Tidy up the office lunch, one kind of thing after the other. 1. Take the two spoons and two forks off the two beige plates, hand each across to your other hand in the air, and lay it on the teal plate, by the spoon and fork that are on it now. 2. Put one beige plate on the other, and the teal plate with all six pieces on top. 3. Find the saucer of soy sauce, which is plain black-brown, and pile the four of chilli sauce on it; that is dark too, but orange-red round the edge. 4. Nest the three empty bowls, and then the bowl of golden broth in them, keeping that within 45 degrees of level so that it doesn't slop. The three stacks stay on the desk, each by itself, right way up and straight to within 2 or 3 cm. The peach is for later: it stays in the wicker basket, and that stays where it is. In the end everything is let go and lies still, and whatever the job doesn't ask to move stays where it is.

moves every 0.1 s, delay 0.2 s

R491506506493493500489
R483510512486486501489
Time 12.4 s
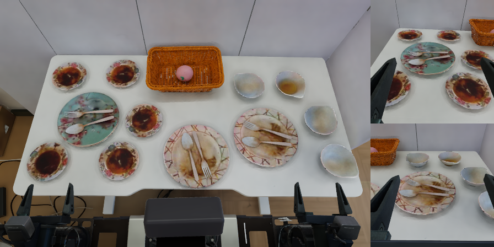C565 R584659284501497600600498499097 L416660281496500600600496504097

R472517518477480501482
R465519521473477500488
R462522522471480499482
R457524522471480497488
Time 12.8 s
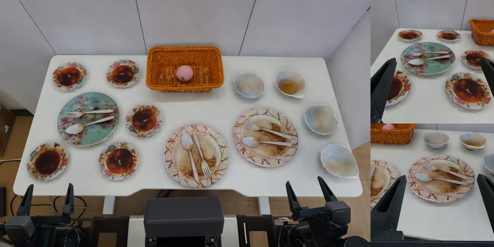C565 R577664288482518597598500518079 L416660281496500600600496504097

R452527521473482495482
R453527523475487494487
R450530524478491492482
R449531528482495491488
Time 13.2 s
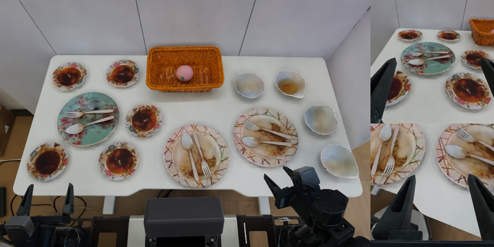C565 R561674295463552577592507539057 L416660281496500600600496504097

R446533529487498491482
R447533531491501492487
R447533531496503494489
R448532532499505495495
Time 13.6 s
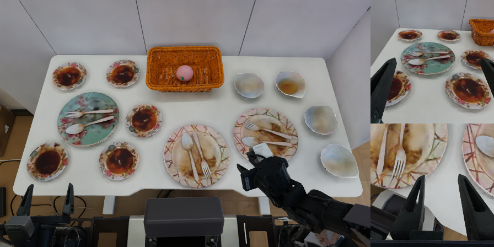C565 R542685305468571562592506540035 L416660281496500600600496504097

R452529530501505497500
R455526528503505499500
R464521523504504500500
R469517519504503501500
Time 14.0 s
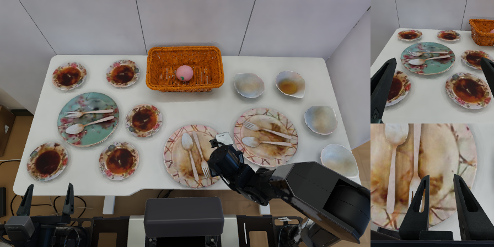C565 R524697316478574564595500532028 L416660281496500600600496504097

R482509511
R491502505
R497499501
R497497502
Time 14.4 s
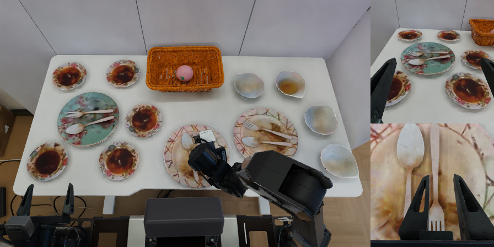C565 R515703322481572567596499529028 L416660281496500600600496504097

R497497502
R497497502
R499498501
hold
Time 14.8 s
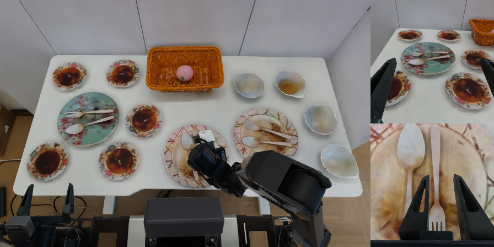C565 R515703322481571567596499529028 L416660281496500600600496504097

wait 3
R499502501 L504503503495503503491
R498505501 L508506506490506506491
R498512502 L514507510485510510485
R497518503 L518504512483513512490
R498524502498499498500 L520501515481516513486
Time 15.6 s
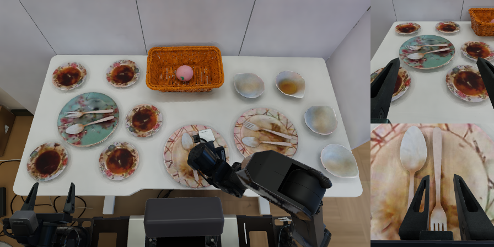C565 R514702322480571568596500529028 L417663282498507600600499502089

R499524502 L521501517479518514490
R500518502 L527503519479523514485
R500514501 L527503522479524513490
R501508500499499499472 L524504525480523511486
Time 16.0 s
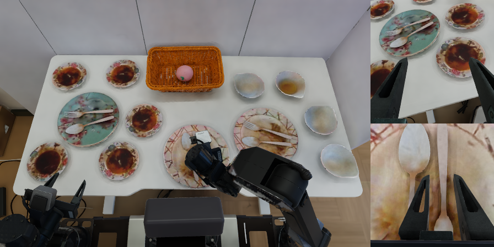C565 R512709324479571568596500529028 L426668288520539590595516472069

R501505499499499499472 L528503527482526510490
R501502499500500500485 L530503528484527508485
R501501499500500500493 L531503530486528506490
R502497499499500500493 L531503531488527504486
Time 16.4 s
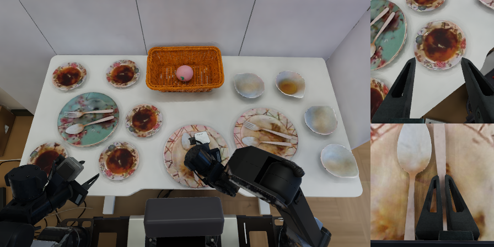C565 R512711324479571568595500530008 L436672296539566564576517437051

R502494499499500499493 L531504532490526502490
R502484499 L531503532493526499488
R500475500 L530503532495524498493
R487470502498490500493 L528503532497521497500
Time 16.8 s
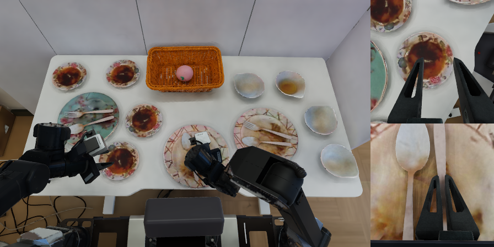C565 R512711323480571567595499530008 L446675304553576537549508413035

R476472502495479498493 L528503530498520495500
R467474504493470497493 L525502528499517495500
R461474504493464497493 L522502526500514495500
R456475505496460500493 L519500522502511496500
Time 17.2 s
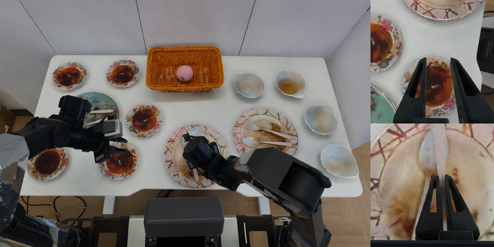C565 R508702322473575560590497544008 L457678313565575513519500402028

R454477505497457502493 L515499519502508496500
R456481506499458505493 L510497513502505498500
R459486506500461507493 L505497509
R466489506502468508493 L503496506
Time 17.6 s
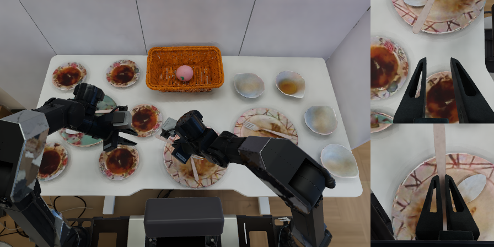C565 R489691321444579526542500591008 L463680320570572500503498400028

R471491505503474509493 L502495506503500499500
R484496503501486505493 L502494506503500499500
R495500504500497502493 L502495506
R501502502 L502496504
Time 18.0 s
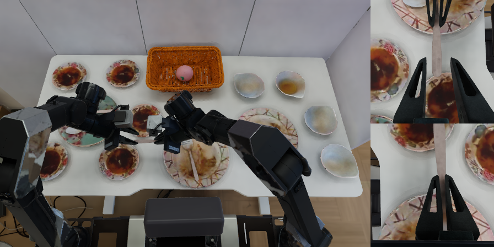C565 R476686321430572500500500600008 L464680321570571499502497400028

R502502501 L501497502
R501502500 L501498502
R501503499
R501502500
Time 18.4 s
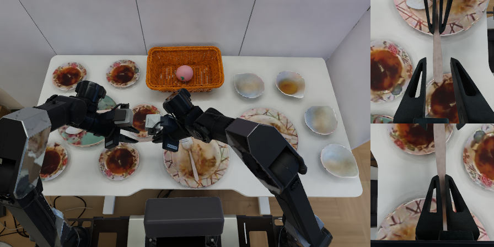C565 R475686322430571500499500600008 L464679322570571501502499400028

R501502500
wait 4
R500500499 L501503499
R501500499 L503506499
L506515498
L509522497
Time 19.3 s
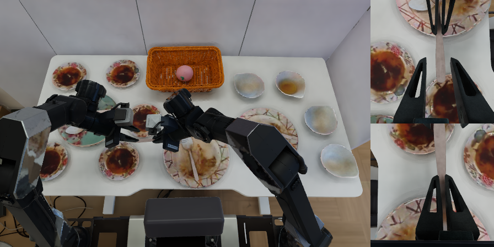C565 R475687322430571499499500600008 L465679323571571502502501400028

L508521496
L505515496
L502507498499500500472
L500503499499500500472
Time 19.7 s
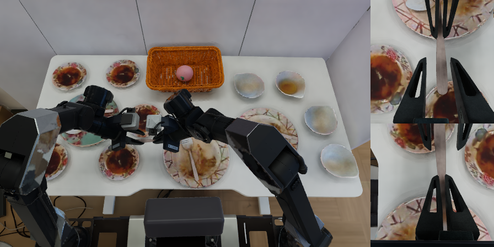C565 R475687322430571499499500600008 L467685322571571502501501400028

L499502500499500500485
L499502500500500500490
R500499499500499499521 L499502500499500500490
R500499499500499499521 L499501500499500500490
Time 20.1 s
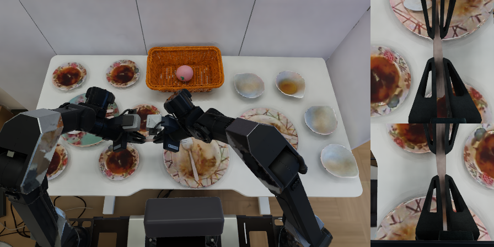C565 R475687322430571499499500600008 L468686322571570501501500400011

R503495500500500500516
R506490502
R514483501 L496500500
R521478501 L491501500
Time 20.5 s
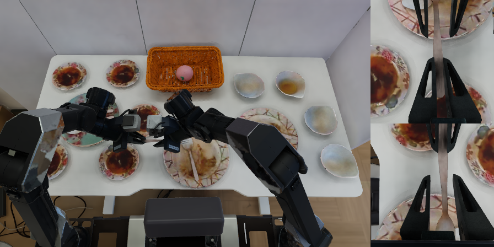C565 R476687321430571498499501600027 L468687322571570500501499400011

R526486498498509496500 L476510506499496507490
R527496494496518492500 L462519512498491514490
R528508488496526489500 L450521515496489511490
R526515483496531488500 L444518516495489506490
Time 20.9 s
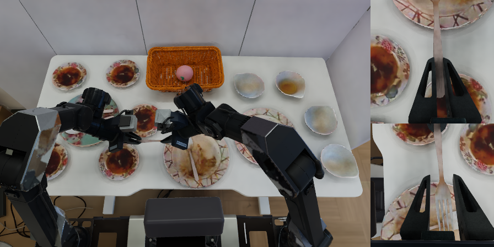C565 R484681322432573503508502600027 L462689322566575502504499400011

R525521478498535490500 L436516518496487501490
R525525478500537492500 L434515519497486498490
R524528476503537496500 L432513519499485495490
R522529477505537498500 L433512519501485493490
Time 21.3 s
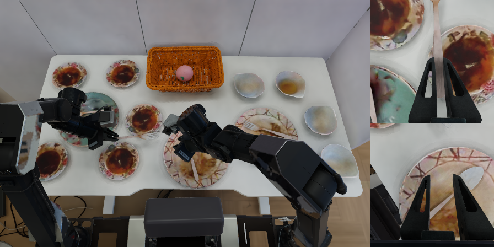C565 R495687318451582530555502584027 L440696328560580507518495402011

R520528477507533501500 L436511518503486493490
R518526480509529502500 L440511516505487494490
R515523483509522503500 L450510513505490496490
R512521485508517502500 L459509510503492498490
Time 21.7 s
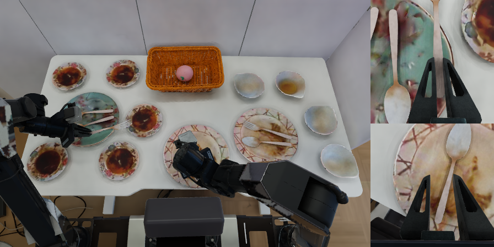C565 R503695312473577558590499544027 L416701334564574520534497406011

R507512492504509501500 L477505505502496499490
R502506496 L492501502
R501502500
hold
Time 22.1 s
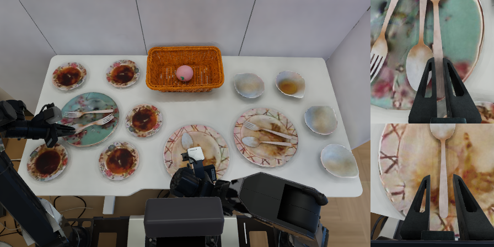C565 R507701308482571568597500525027 L402704337563572529542499409011

hold
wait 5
R501503500 L500502500
R501506501 L500504500
R502513503 L501512499
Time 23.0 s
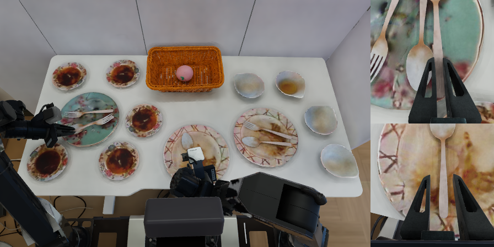C565 R507702308482571568597500525027 L402703337563572529542499409011

R502520504 L502519498
R504524503 L503519496
R503524503 L503513497
R502519502 L501507499499500500514
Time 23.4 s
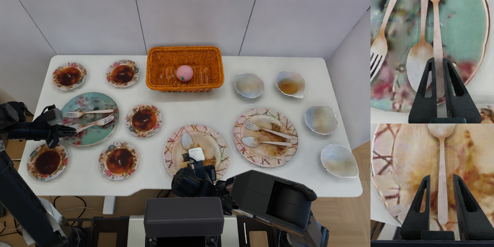C565 R507706309482570569597501525027 L402707337563571530542501409011

R501513501 L500504499499500501512
R500506500500499499473 L500500498499500500509
R500503500500499499473 L500496499
R500500500500500500485 L498487498
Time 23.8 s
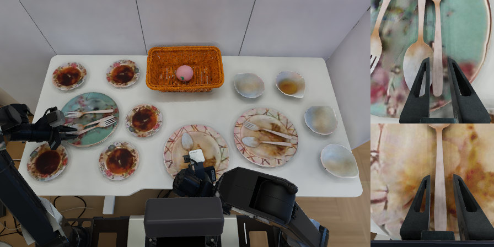C565 R508712310483571569597500525021 L403709337564571530542501409021

R500499500500500500490 L496480498
R500495500500500500490 L510473496499505501500
R499491500500500500490 L526471492498511501500
R500483500 L545470488497518500500
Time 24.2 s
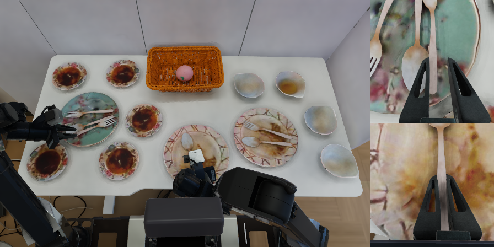C565 R508712310483571569597499525010 L404705336565571528542499409022

R498473501 L557470486497521500500
R482467506499492502490 L564471484498524500505
R469468510496485501490 L567471482500526500505
R457470515495477500490 L566474483502525500500
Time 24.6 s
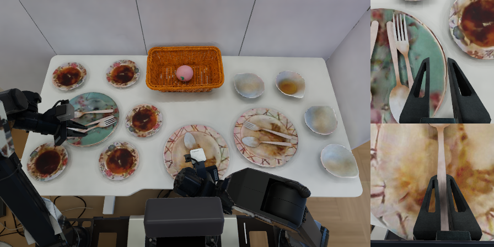C565 R510709309485572568597496525010 L418693332569571513523494403022

R451471518494471500490 L564476484503524500500
R445471521496467503490 L553480487504521499500
R444472523498465504490 L544484489504517499500
R446478522501465505490 L524492494502509499500
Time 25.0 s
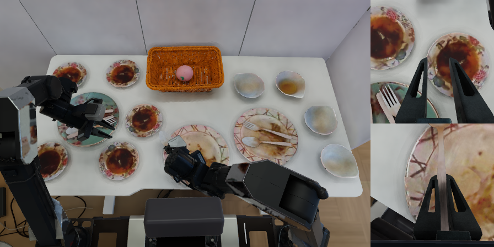C565 R496699311468579553583497556010 L443683326570571490491496401026

R449480522503466507490 L509497498501503500500
R457483519504472508490
R464486517505477508490
R479491510504487505490
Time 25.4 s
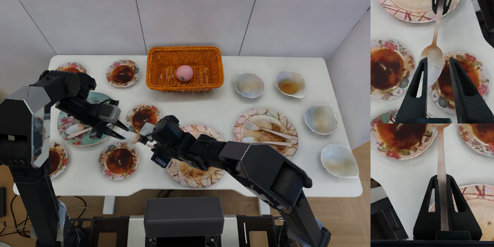C565 R473689317439576525540501592010 L455678324568571482475499403026

R491496506502497502490
R497498501
R497496501
R497496501
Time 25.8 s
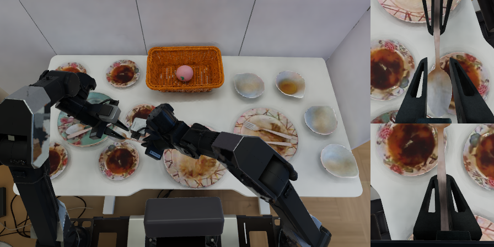C565 R466689320433572517525500597010 L455678324568571482475499403026

R497496501
R498497500
R499498500
hold
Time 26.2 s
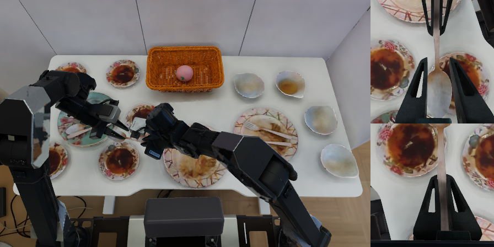C565 R466688321433572517525500597010 L455678324568571482475499403026

hold
R499499500 L501504500
R499498501 L502507500
L506514497
L509520496
L509517495
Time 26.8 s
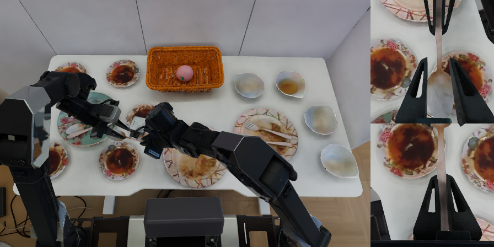C565 R465687321432572518525500597010 L455680324569571484476501403026

L506512495
L503505497499501500474
L502501498499501500474
L501500499499501500486
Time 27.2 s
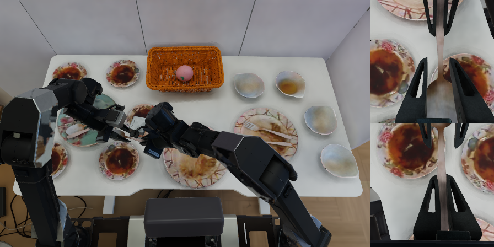C565 R465687321432572518525500597010 L457685324568571483476501403020

L501501499500500500492
R500500499499500501518 L501501499500500500492
R500500499499500501518 L501501500500500500492
R504497498500500500515
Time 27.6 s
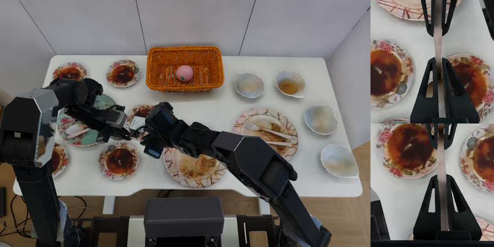C565 R466687321433572518525500597012 L457686323568571483475500403009

R508493497
R515485495 L497500500
R521480494 L493501502
R536484497499499497500 L483505506499496501492
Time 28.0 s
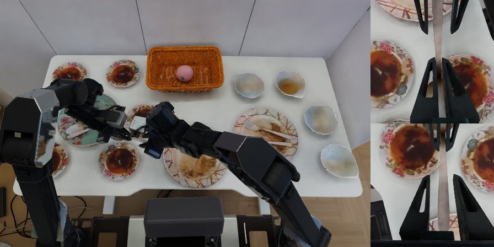C565 R466685320432571518525500597027 L458686323568571483475500403009

R548490499498498495500 L475509510499491502492
R562500504496498493500 L466513514499485504492
R569505505495497493500 L463515515498482504492
R577510508494498493500 L459516516499480504492
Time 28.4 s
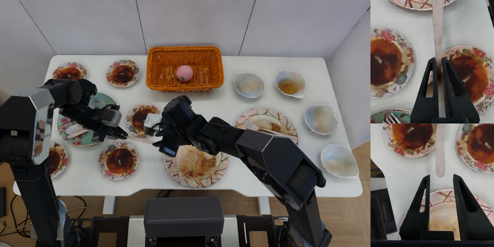C565 R480679319434574515521499598027 L452688325568572487481499402009

R581513508494499494500 L457517517499479504492
R582516509493500496500 L456518516500478504492
R582517508492501498500 L456518516500477504492
R582519509493504501500 L459517514500479504492
